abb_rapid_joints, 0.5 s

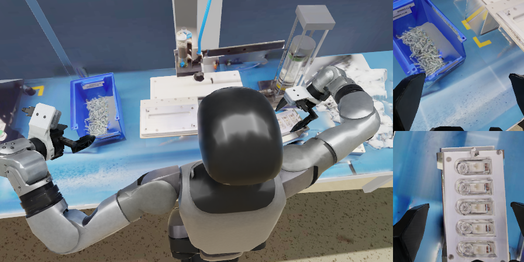R joints -86 -79 102 34 53 -33 86, 250 -232 100, -17 50 -85, 96 27 -3, 81. L joints 41 70 85 -3 -37 50 -85, 166 348 210, 70 -39 -60, -46 -89 4, 81. Camera -185 74 740, 54 -3 -84, -6 -100 0
T_ROB_R: MoveAbsJ [-86.3,-79.4,102.5,34.3,52.9,-33.2,85.6], vmax, fine, tool0;
T_ROB_R: g_MoveTo 81.4;
T_ROB_L: MoveAbsJ [40.7,70.3,84.6,-2.9,-36.9,49.6,-85.0], vmax, fine, tool0;
T_ROB_L: g_MoveTo 81.4;

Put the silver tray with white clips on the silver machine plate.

T_ROB_R: MoveAbsJ [-91.5,-78.4,110.3,33.2,53.8,-34.9,82.5], vmax, fine, tool0;
